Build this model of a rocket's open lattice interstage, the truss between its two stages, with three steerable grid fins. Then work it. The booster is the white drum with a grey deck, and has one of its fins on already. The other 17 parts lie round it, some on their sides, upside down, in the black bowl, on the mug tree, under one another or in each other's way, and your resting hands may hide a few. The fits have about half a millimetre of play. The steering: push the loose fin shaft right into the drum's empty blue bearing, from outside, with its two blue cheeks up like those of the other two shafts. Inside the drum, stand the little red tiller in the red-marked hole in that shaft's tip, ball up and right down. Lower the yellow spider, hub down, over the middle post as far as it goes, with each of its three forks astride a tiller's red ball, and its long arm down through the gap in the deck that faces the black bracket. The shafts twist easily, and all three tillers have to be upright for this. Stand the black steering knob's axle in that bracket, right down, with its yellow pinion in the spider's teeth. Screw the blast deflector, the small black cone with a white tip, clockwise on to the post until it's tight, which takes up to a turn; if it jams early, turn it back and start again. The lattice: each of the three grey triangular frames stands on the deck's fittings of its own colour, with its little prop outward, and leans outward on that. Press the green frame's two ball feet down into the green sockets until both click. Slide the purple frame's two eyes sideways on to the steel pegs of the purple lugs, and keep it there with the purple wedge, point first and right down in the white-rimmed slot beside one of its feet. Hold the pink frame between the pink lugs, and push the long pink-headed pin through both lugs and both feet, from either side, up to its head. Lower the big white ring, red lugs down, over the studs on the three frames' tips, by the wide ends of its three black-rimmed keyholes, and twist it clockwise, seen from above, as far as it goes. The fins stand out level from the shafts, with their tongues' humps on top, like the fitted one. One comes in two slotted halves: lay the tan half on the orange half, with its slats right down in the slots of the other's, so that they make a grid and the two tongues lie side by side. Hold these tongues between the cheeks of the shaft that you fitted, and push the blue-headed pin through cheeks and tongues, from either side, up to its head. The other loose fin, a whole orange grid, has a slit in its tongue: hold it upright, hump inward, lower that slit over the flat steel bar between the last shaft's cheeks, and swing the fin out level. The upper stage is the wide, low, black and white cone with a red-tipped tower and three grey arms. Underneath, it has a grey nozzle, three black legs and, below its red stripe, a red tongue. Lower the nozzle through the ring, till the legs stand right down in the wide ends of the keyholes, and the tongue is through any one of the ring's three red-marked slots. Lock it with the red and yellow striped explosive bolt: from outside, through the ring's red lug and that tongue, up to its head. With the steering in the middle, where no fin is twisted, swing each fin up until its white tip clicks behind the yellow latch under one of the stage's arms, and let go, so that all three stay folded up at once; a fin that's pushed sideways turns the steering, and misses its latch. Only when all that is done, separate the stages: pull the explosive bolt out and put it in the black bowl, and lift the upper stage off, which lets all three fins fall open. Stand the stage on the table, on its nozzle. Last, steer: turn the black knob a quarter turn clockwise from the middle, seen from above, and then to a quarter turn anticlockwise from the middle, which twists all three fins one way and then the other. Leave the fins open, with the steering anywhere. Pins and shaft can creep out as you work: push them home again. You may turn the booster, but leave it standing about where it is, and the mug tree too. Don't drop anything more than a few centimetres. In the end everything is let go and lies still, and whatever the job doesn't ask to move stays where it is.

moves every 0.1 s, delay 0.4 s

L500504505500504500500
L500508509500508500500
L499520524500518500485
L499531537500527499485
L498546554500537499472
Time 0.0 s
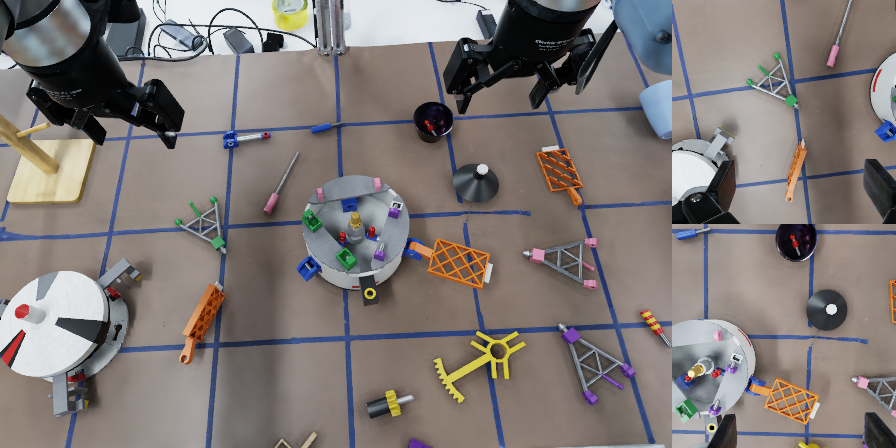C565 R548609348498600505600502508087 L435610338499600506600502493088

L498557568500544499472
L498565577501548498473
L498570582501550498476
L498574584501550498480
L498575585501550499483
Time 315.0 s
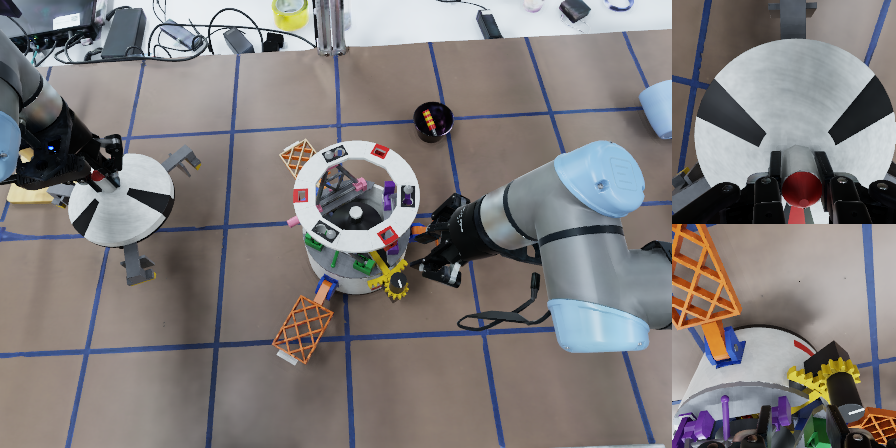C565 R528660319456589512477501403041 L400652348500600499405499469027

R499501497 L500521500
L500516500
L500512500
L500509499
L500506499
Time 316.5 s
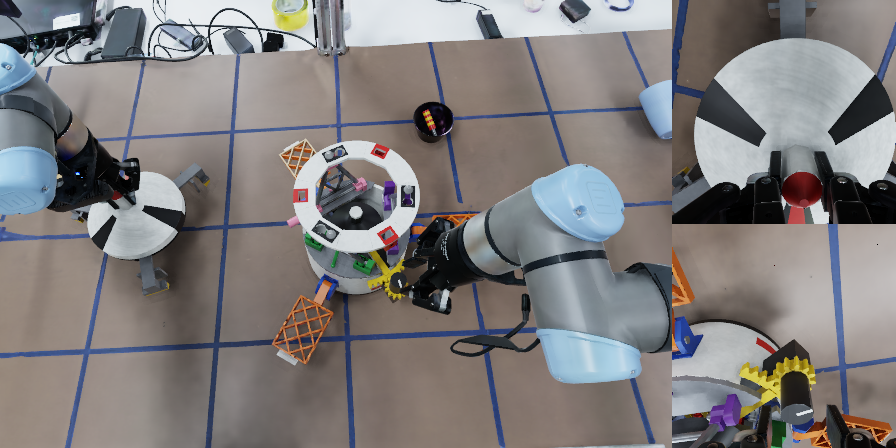C565 R523661309457590506485500401041 L399668348500600499405499469027

hold
hold
hold
hold
hold
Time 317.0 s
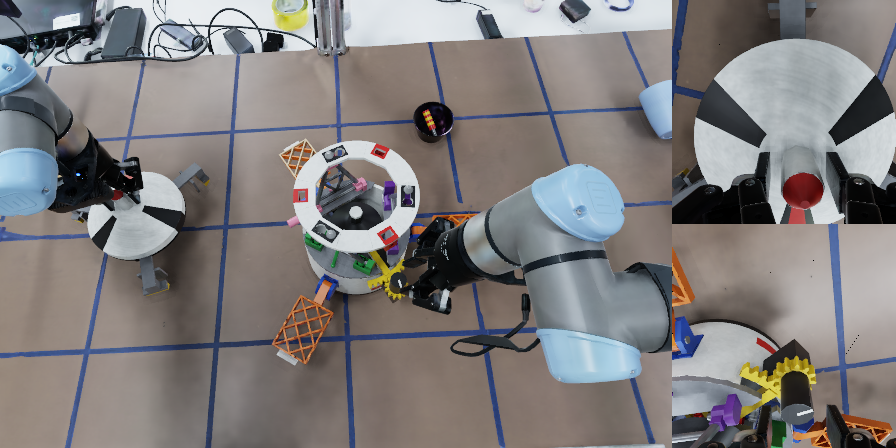C565 R523661309457590506485500401041 L399668348500600499405499469043

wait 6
R498505500 L500493501
R496509500 L500485501
R493515501 L500472501
R490520501 L500461501
R490521501 L500454501
R490521501 L500449501
R492516501 L500442501500500500540
R495511500 L500436500500500500540
R497507500500500500460 L500441500500500500540
R498504500500500500460 L500447500500500500540
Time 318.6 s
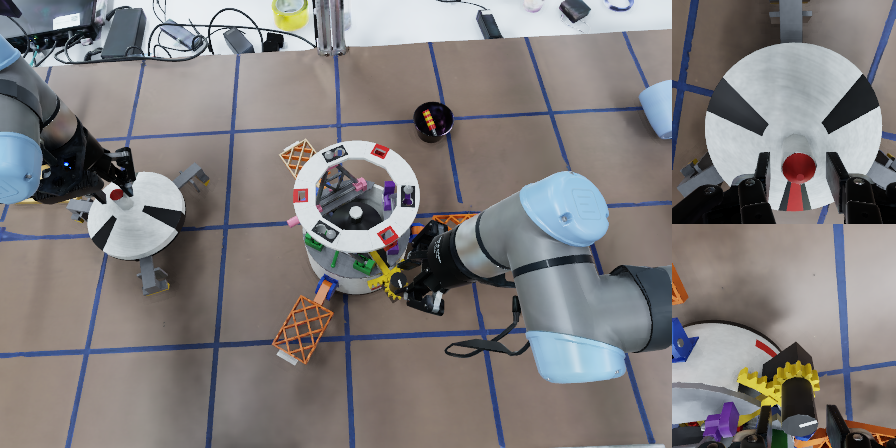C565 R521666309457590506485500401041 L399660348500600499405499469043

R499502499500500500460 L500463500500500500532
L499476500500500500517
R499500499500500500473 L499487500500500500505
R500500499500500500473 L499493500500500500505
R500500499500500500473 L500497501
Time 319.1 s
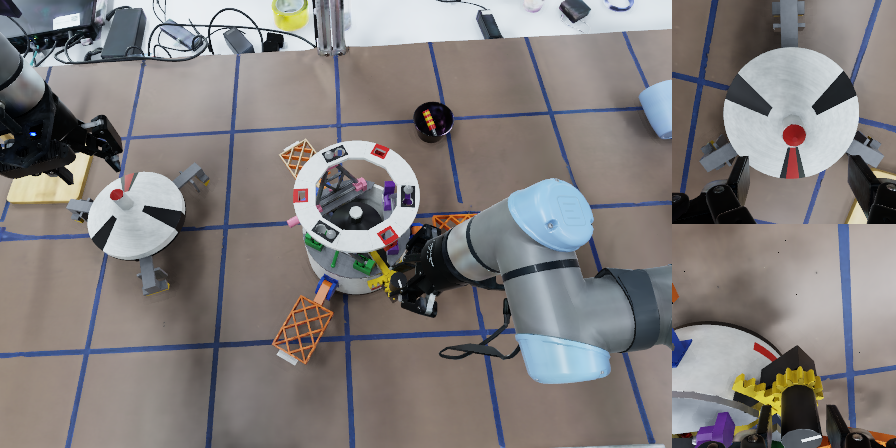C565 R519669310457590507485500401034 L399643348500600499405499469077

L500498501
hold
hold
hold
hold
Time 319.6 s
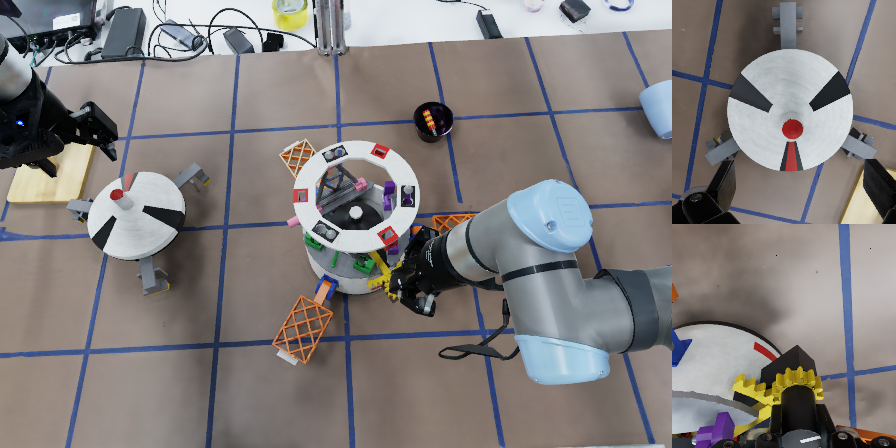C565 R519669310457590507485500401027 L399638348500600499405499469088

hold
R500501500499505500490
R500501500499510500490
R500501500500521500490
R500501500500531500490
R501501501500539500490
R501500501500544500490
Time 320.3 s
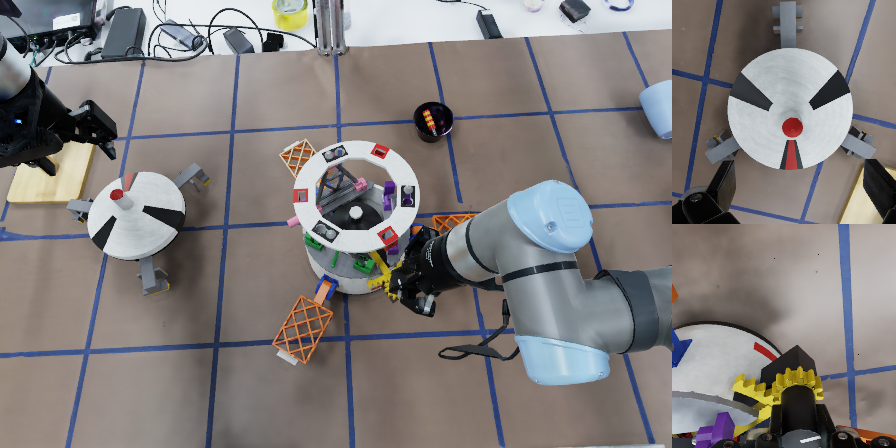C565 R519669310457590507484500401027 L399638348500600499405499469088

R502500501500546500490
R502500501500547501490
R502500500500548501490
R502500500500548501490
R502500500500548501490
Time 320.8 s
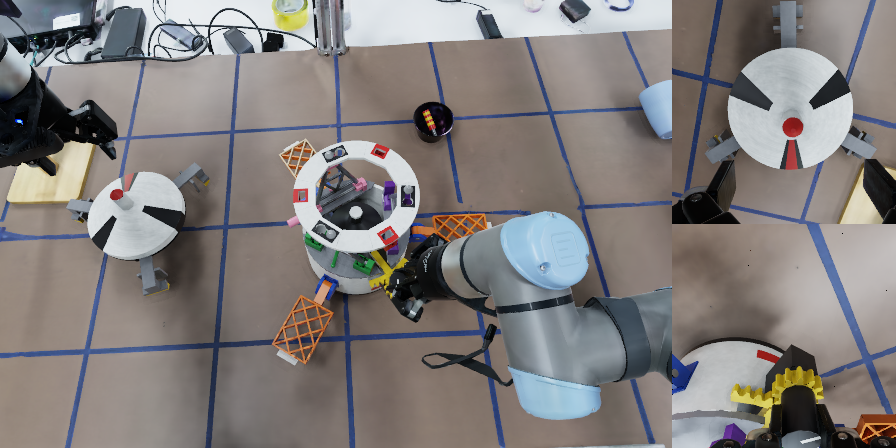C565 R519669310462590520454500411027 L399638348500600499405499469088

R502500500500548500490
R502500500500548500490
R502500500500549500490
R501500500500548500490
R501500500500548500490
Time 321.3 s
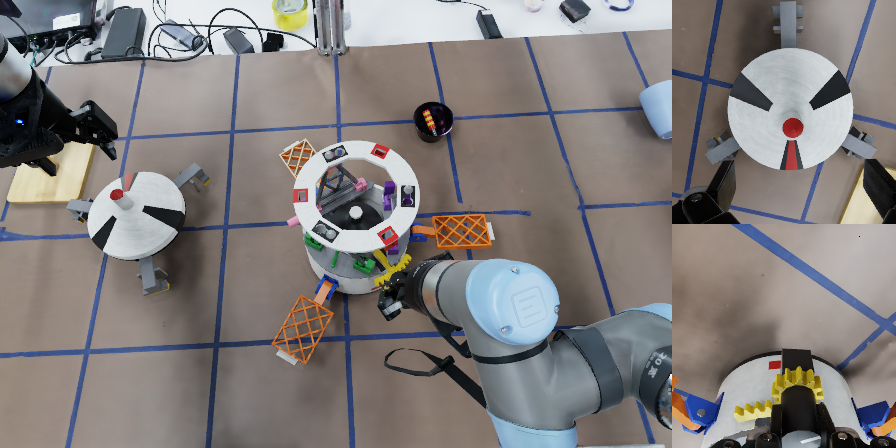C565 R520669310476590536417500444027 L399638348500600499405499469088

R501500500500542500490
R501500499500535500490
R501500499500524500490
R500500499500515500490
R500500499500508500490
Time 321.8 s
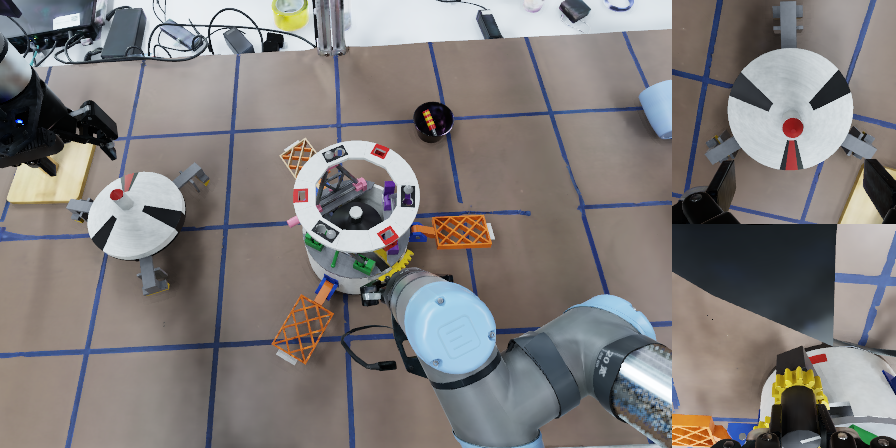C565 R520669310496590543400500492027 L399638348500600499405499469088

R500500500500504500490
hold
hold
hold
hold
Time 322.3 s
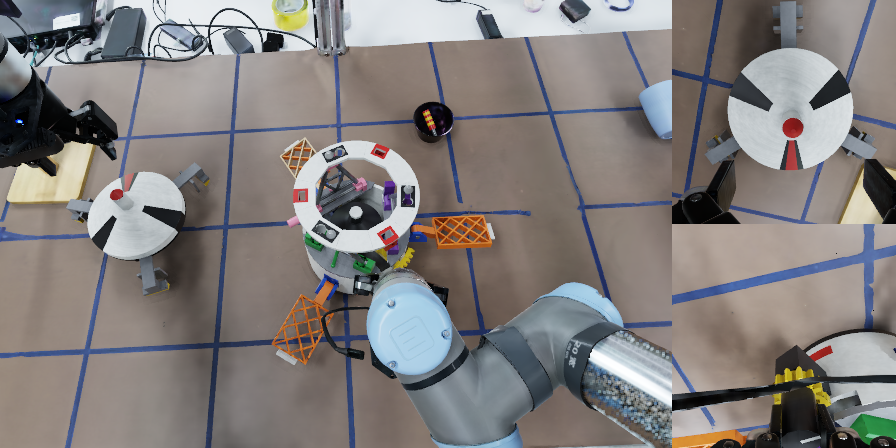C565 R521669310507590543401500517027 L399638348500600499405499469088

hold
R499500500500494500490
R499500500500488500490
R499500500500477500490
R498500499500467500490
R498500499500459500490
R498500499500454500490
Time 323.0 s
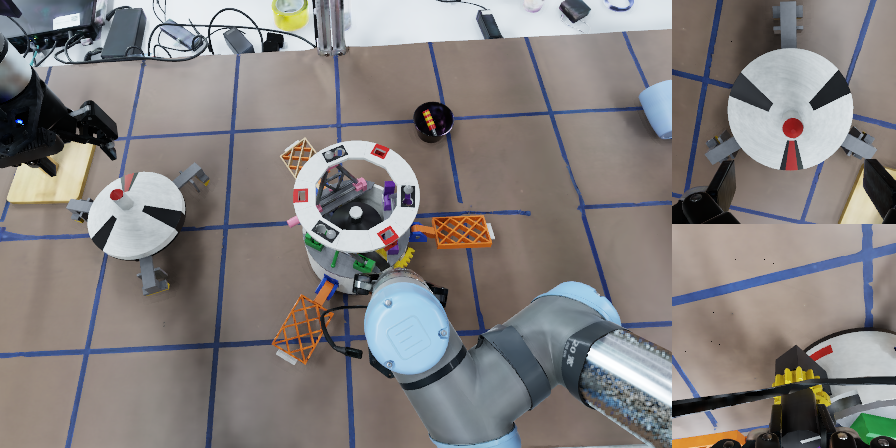C565 R521669310507590543401500517027 L399638348500600499405499469088

R498500499500452500490
R498500499500451500490
R498500498501450501490
R498500498501450501490
R499500498501450501490
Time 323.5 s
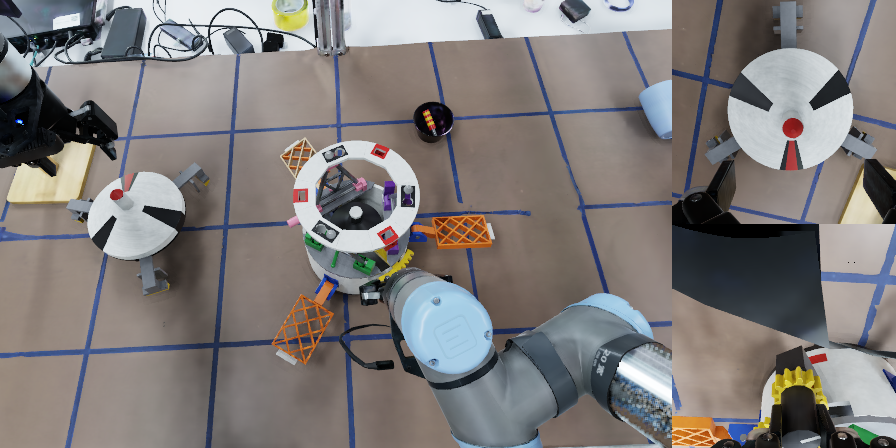C565 R520669310495590543401500489027 L399638348500600499405499469088

R499500498501450501490
R499500498500450500490
R499500497500450500490
R499500497500450500490
R500500497500450501490
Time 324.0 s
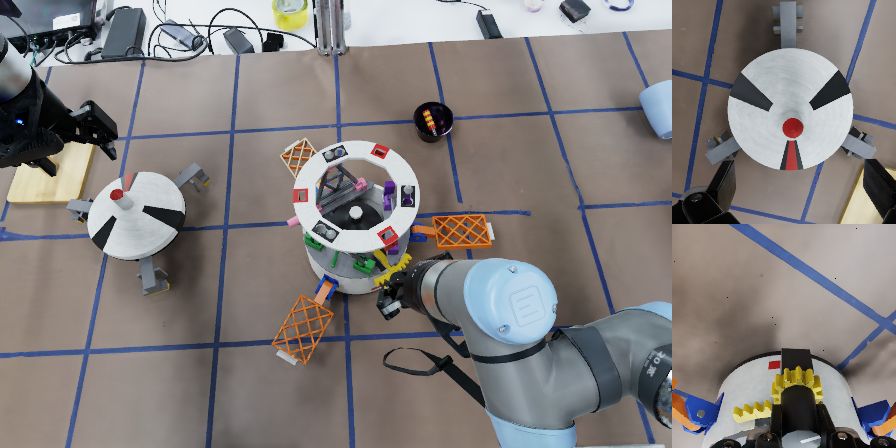C565 R519669310473590534422500437027 L399638348500600499405499469088

R500500498500457501490
R500500498500463501490
R500500499500475501490
R500500499500484501490
R500500499500491501490
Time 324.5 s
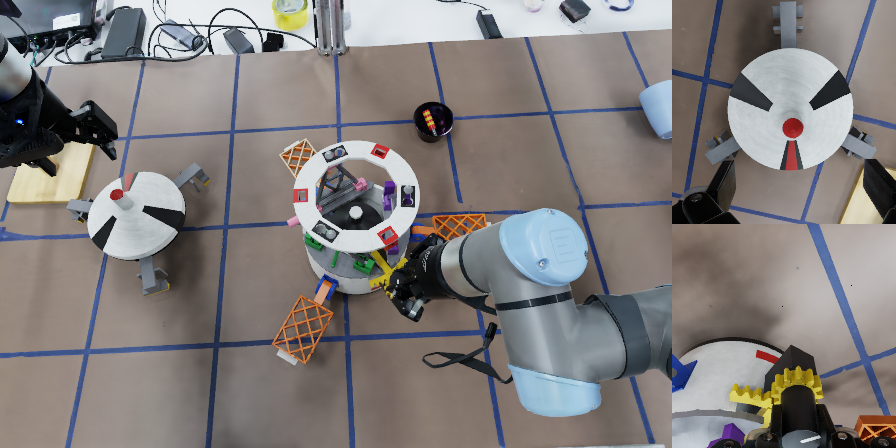C565 R519669310460590515464500407027 L399638348500600499405499469088

R500500500500496500490
R500500500
hold
hold
hold
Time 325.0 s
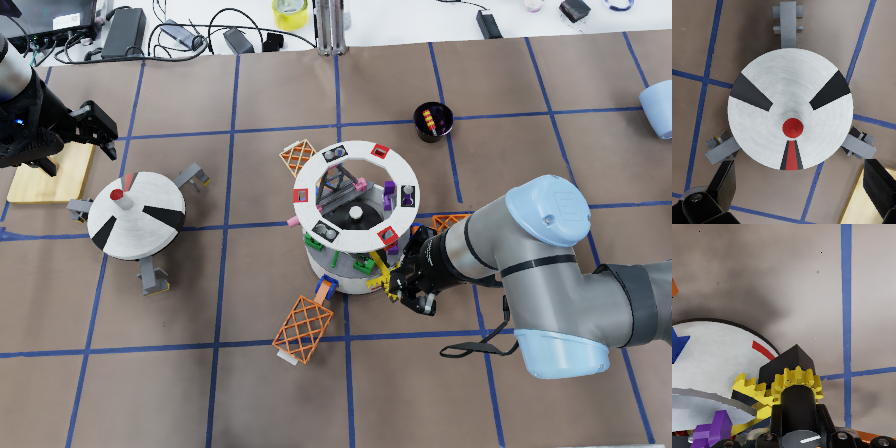C565 R519669309457590505489500401027 L399638348500600499405499469088

R501500500501499500514
R501500500501499500513
R501500500501499500513
R501500500501499500513
R501500500500500500509
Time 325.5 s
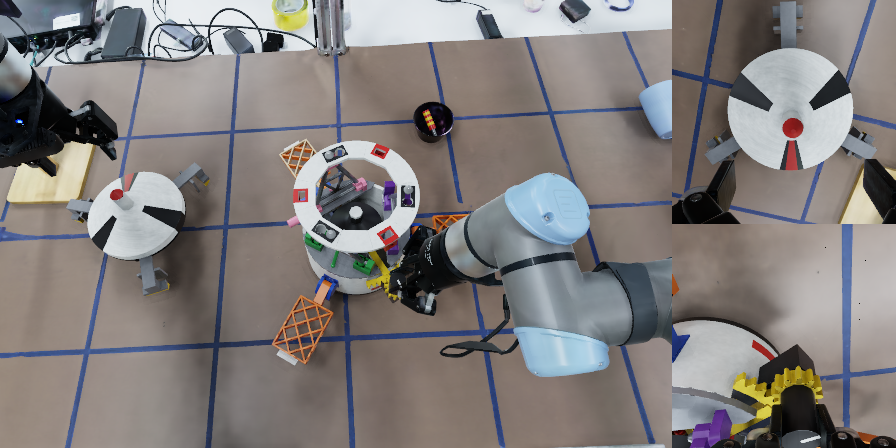C565 R519669309457590504490500401027 L399638348500600499405499469088

hold
hold
hold
hold
hold
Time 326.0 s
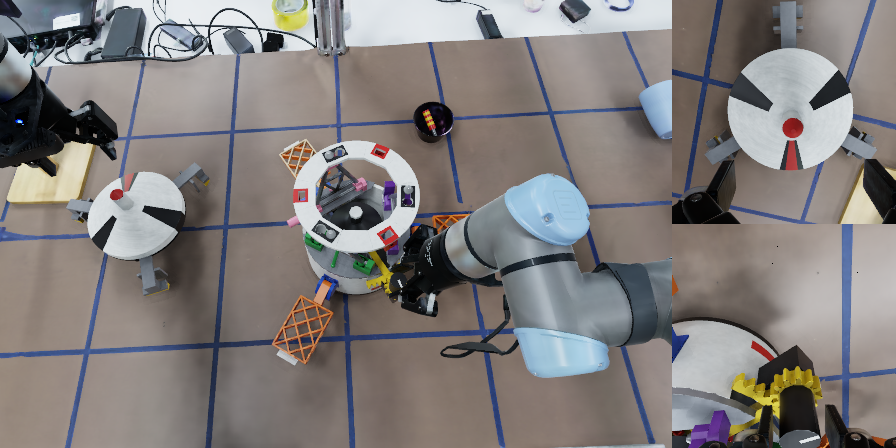C565 R519669309457590504490500400040 L399638348500600499405499469088

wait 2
R499500500500504500500
R499500500500509500500
R500500501500523500500
R500500501501535500500
R500500502501546500500
R500500502501553501500
R500499502501558501500
R501499501501560501500
R501499501501561501500
R501499501501562501500
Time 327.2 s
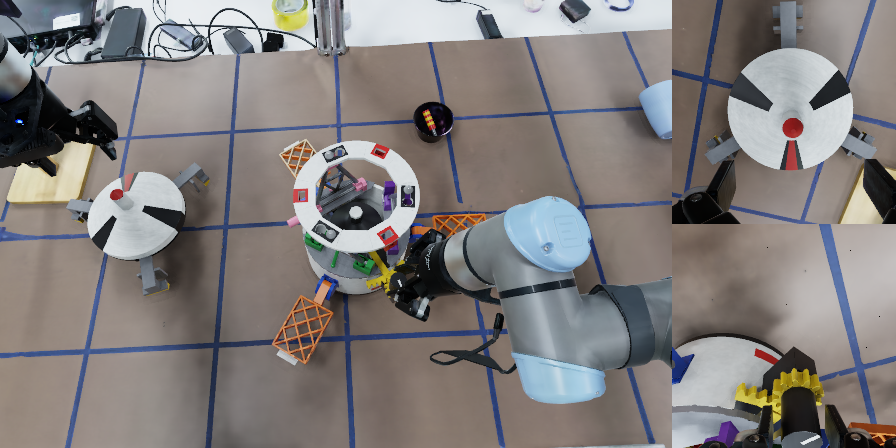C565 R519669310459590513470500405040 L399638348500600499405499469088

R501499501501562501500
R501499501501563501500
R501498501501561501500
R501498501501560501500
R501499500501550500500
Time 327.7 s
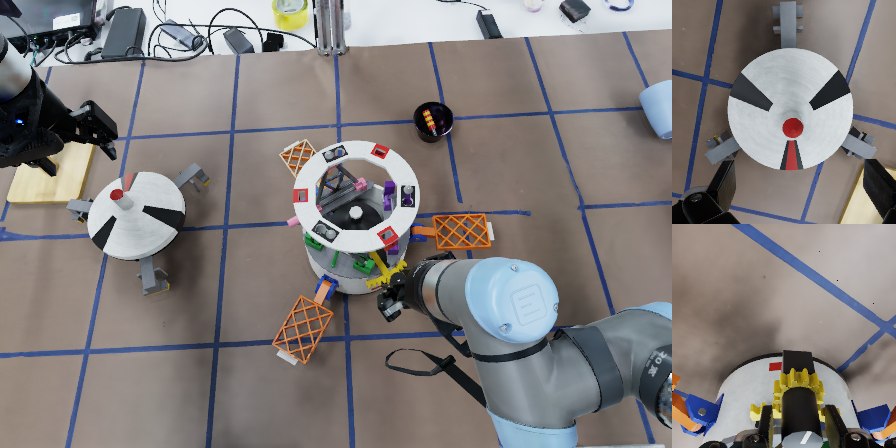C565 R520669310477590536417500445040 L399638348500600499405499469088

R500499500501540500500
R499499500501526500500
R499499500501516500500
R499500500501508500460
R499500500500504500460
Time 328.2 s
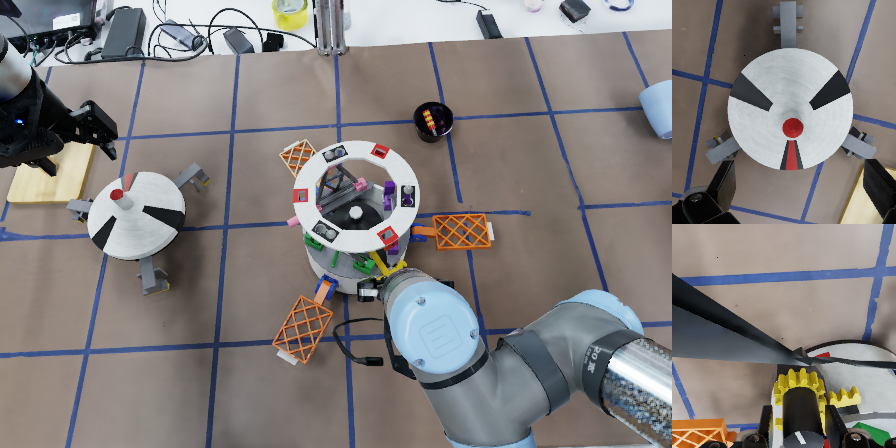C565 R521669310502590543400500504040 L399638348500600499405499469088

R499500500500502500460
hold
R499500500500500500473
R499500500500500500473
R499500500500499500473
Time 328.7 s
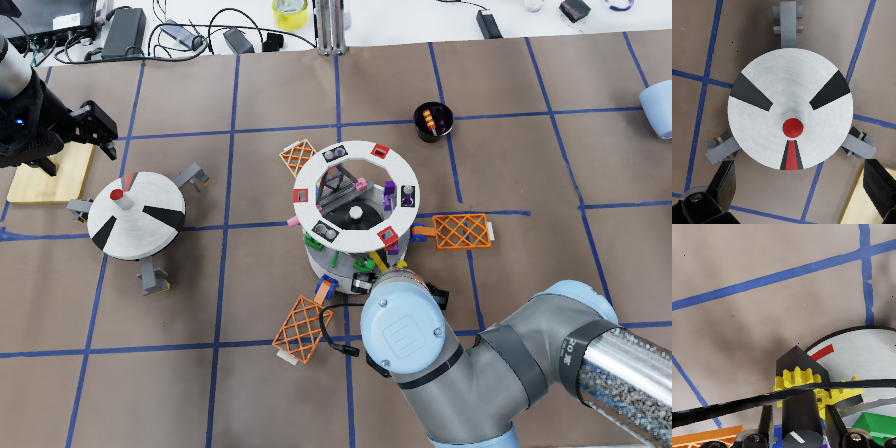C565 R521669310509590542402500522033 L399638348500600499405499469088

hold
hold
hold
hold
hold
hold
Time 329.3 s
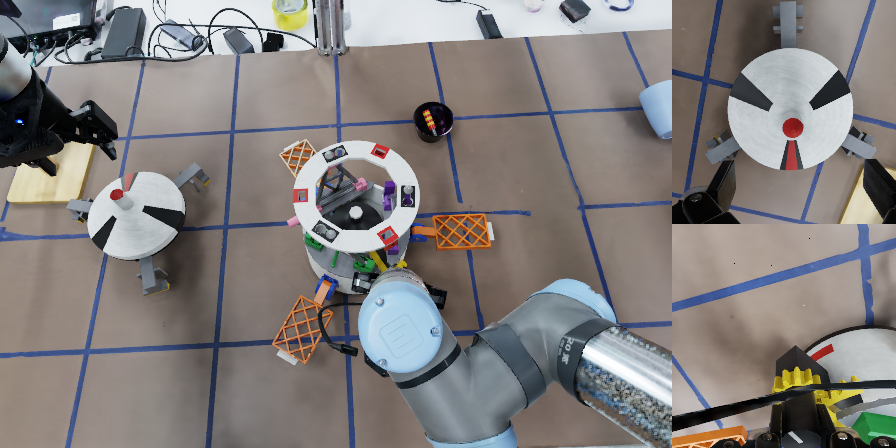C565 R521669310510590542403500522027 L399638348500600499405499469088

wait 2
R500500500500495500490
R499500500500490500490
R499500500500478500490
R498500500500468500490
R498500500500460500490
R498500499500456500490
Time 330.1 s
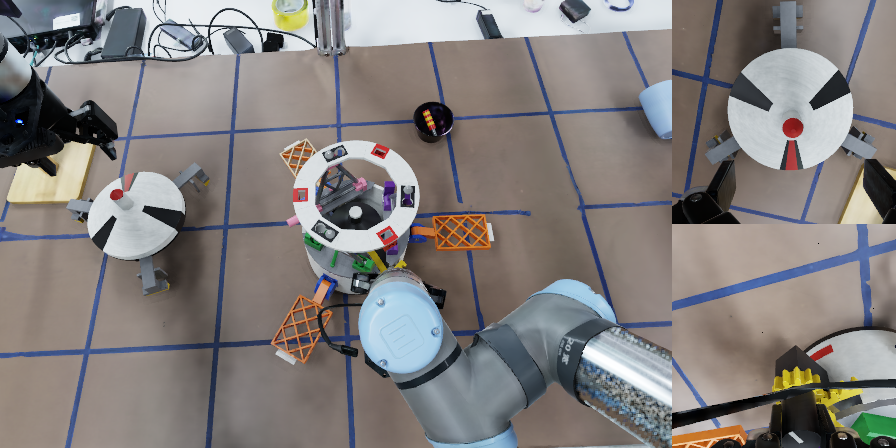C565 R520669310509590543402500520026 L399638348500600499405499469088

R498500499501453500490
R499500499501452500490
R499500499501451500490
R499500498501451500490
R499500498500451500490
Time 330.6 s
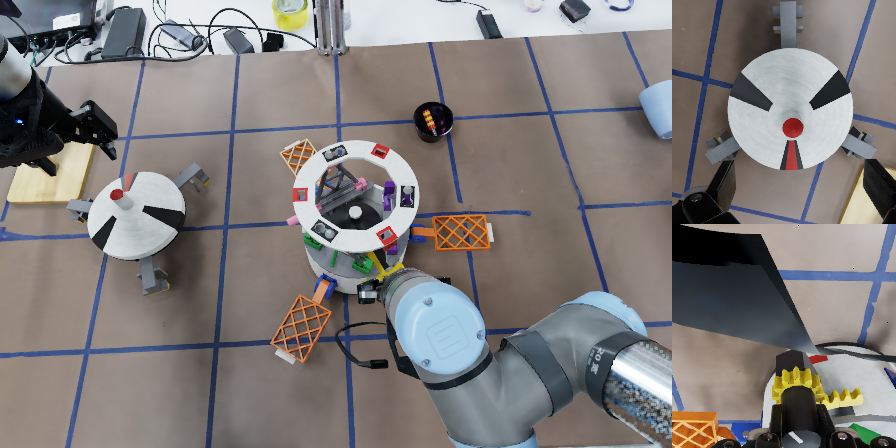C565 R520669310495590543401500488026 L399638348500600499405499469088

R499500498500451500490
R500500498500451500490
R500500498500451500490
R500500498500451501490
R500500498500451501490
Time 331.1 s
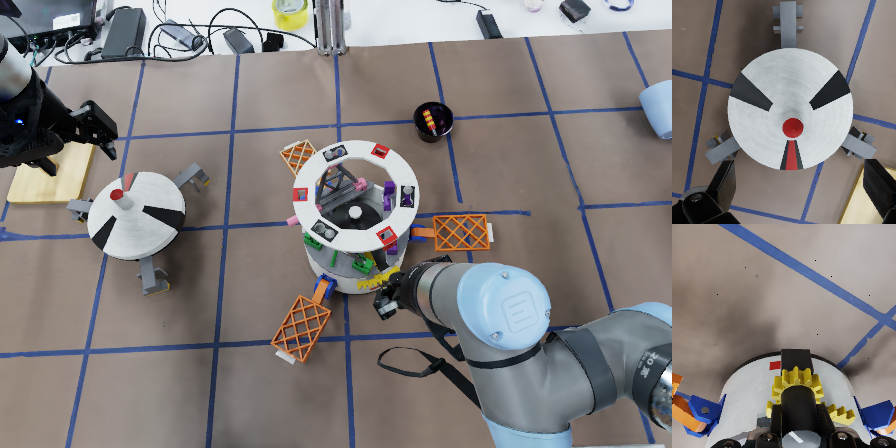C565 R519669310474590535420500440026 L399638348500600499405499469088

R500500498500457501490
R501500498500464501490
R501500499500475500490
R501500499500485500490
R501500500500492500490
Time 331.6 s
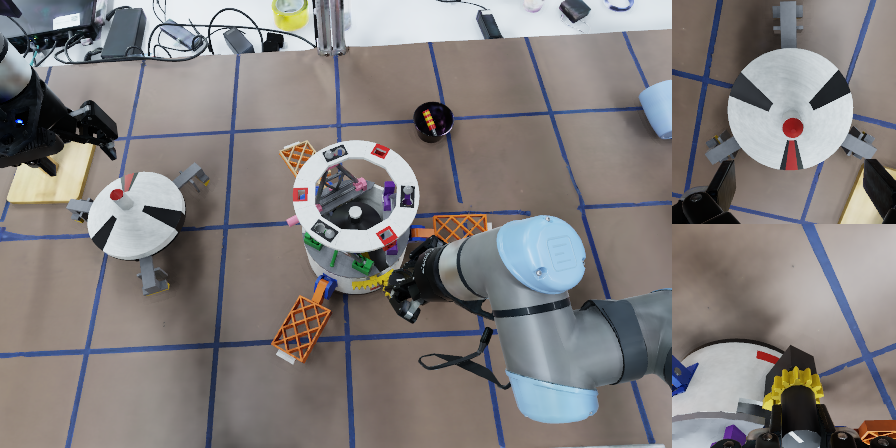C565 R519669310460590518460500408026 L399638348500600499405499469088

R501500500500496500490
hold
hold
hold
hold
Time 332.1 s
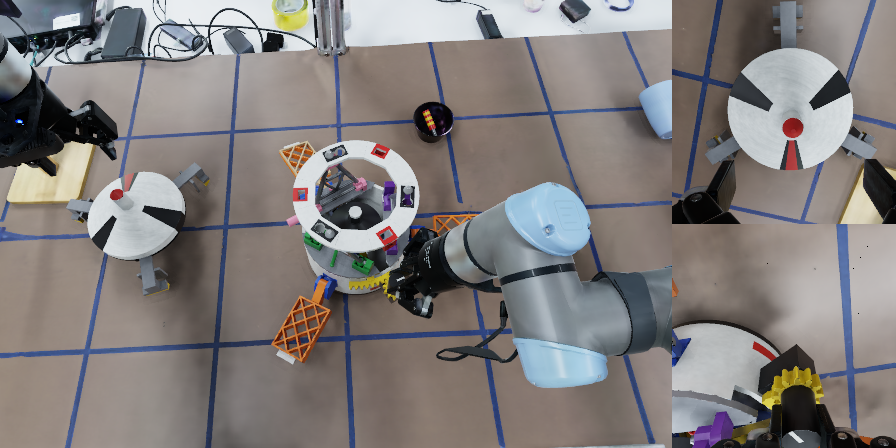C565 R519669309457590507484500401026 L399638348500600499405499469088

hold
hold
R500501500499501500515
R500501500500501500515
R500501500500500500515
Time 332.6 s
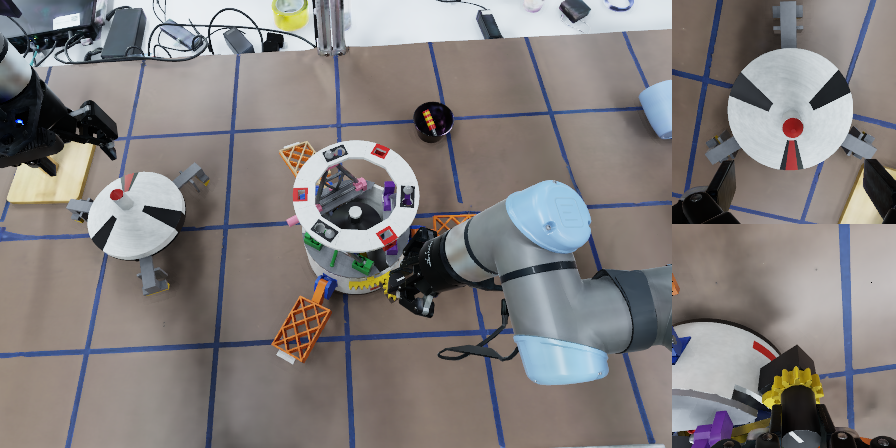C565 R519669309456590506486500401026 L399638348500600499405499469088

R500500500500500500515
R500500500500500500511
hold
hold
hold
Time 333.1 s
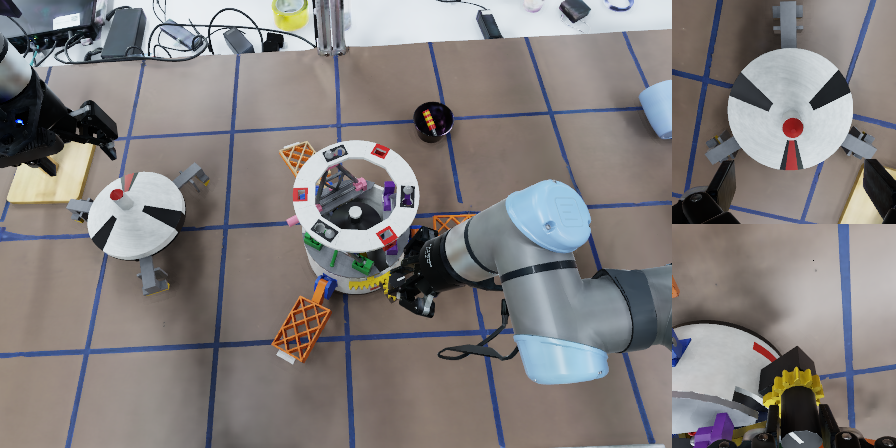C565 R519669309457590506486500401036 L399638348500600499405499469088

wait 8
R503493499
R505487499
R510476498500501500500
R514467498
R521458497500501500509
R526452496500501500509
R539444495500501500537
R551437493501501500537
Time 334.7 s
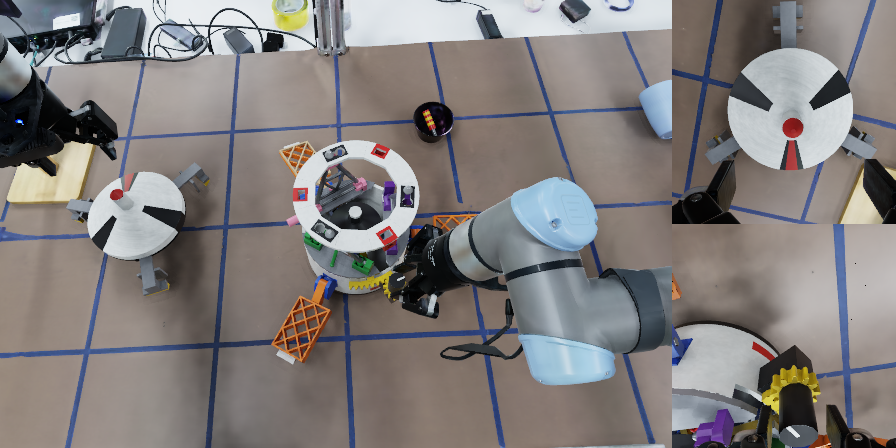C565 R520667309457590506485500401041 L399638348500600499405499469088

R560436492501500500538
R566437491501500500537
R557448492500500500522
R547459493500500500508
R531473495
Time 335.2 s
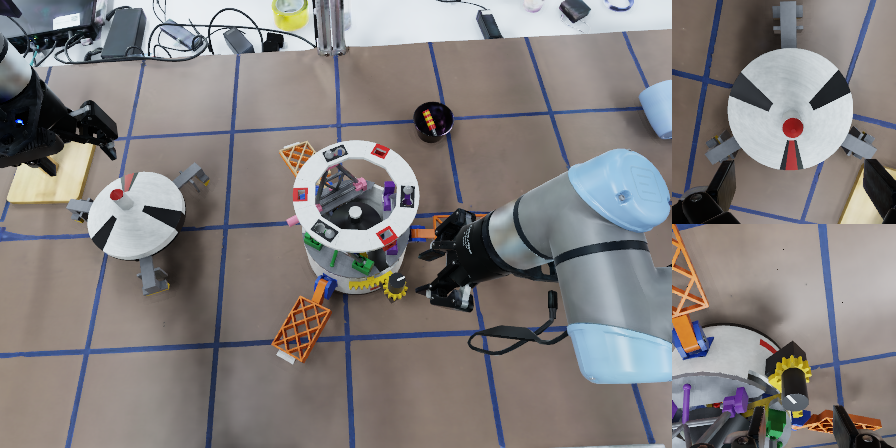C565 R530652308457590506484499401058 L399638348500600499405499469088

R519483497
R510490498
R505495500
R502497500
R501498501
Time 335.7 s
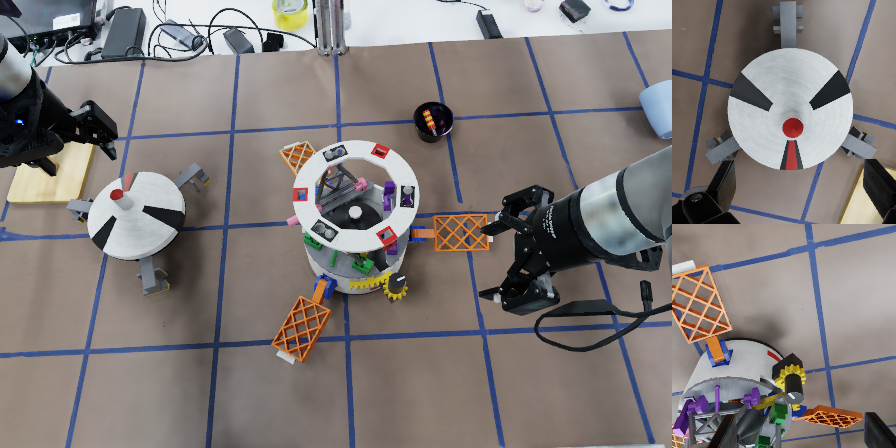C565 R546638306457590506484499401087 L399638348500600499405499469088

hold
hold
hold
hold
hold
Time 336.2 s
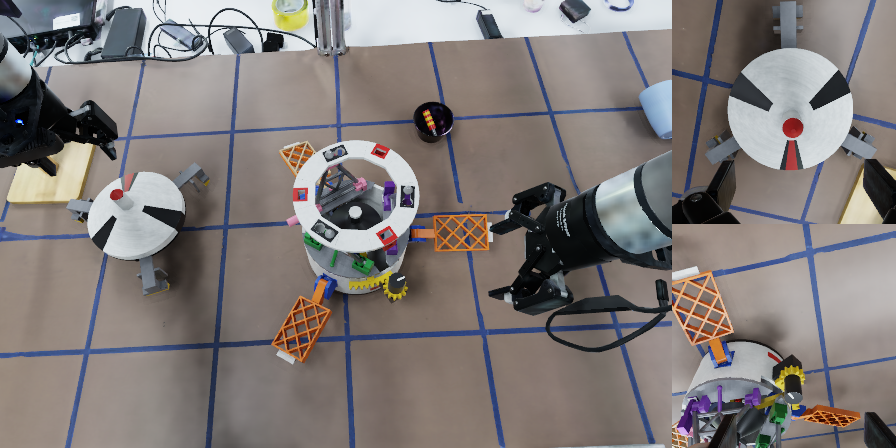C565 R547636306457590507484500401087 L399638348500600499405499469088

hold
hold
hold
hold
hold
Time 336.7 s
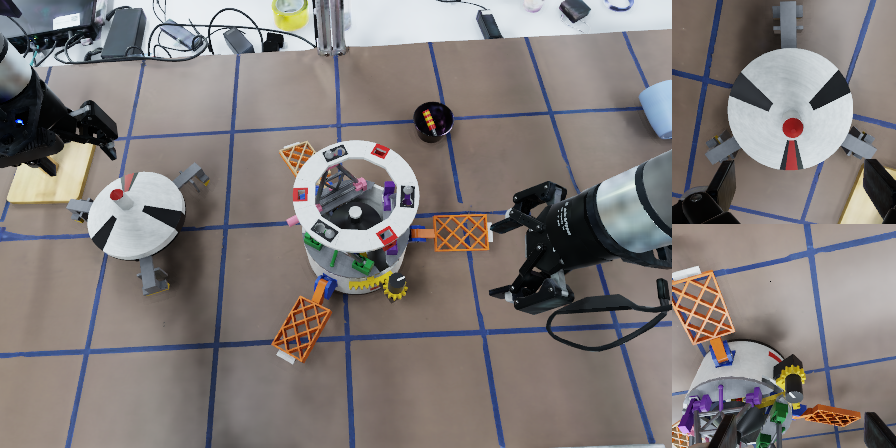C565 R547636306457590507484500401087 L399638348500600499405499469088

hold
hold
hold
hold
hold
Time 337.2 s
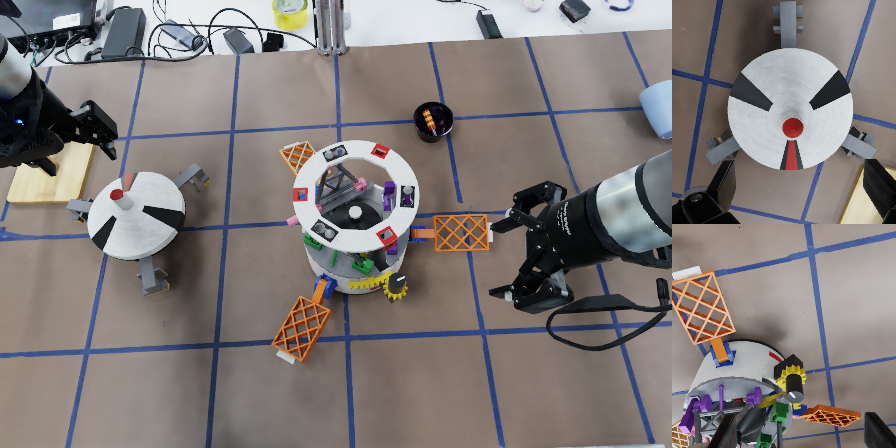C565 R547636306457590507484500401087 L399638348500600499405499469088

hold
hold
hold
hold
hold
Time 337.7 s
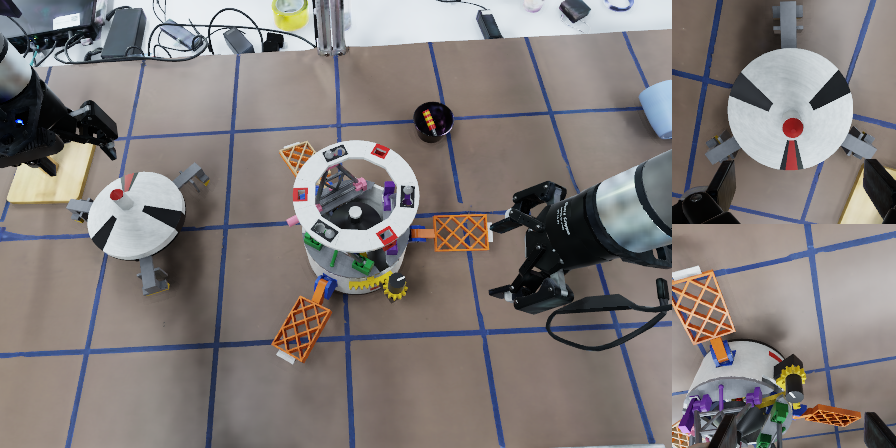C565 R547636306457590507484500401087 L399638348500600499405499469088

done
